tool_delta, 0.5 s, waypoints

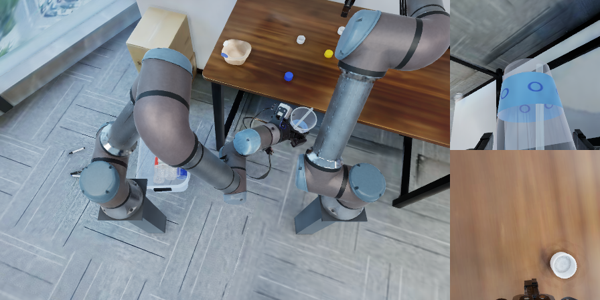R 489 780 987, 0 100 -1, -45 -1 -89, 0. L 279 893 525, 73 47 49, -51 -10 85, 82. Camera 834, -1 91 42, 100 1 0

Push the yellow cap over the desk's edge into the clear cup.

R489634498500500497501 L500500500500500500499
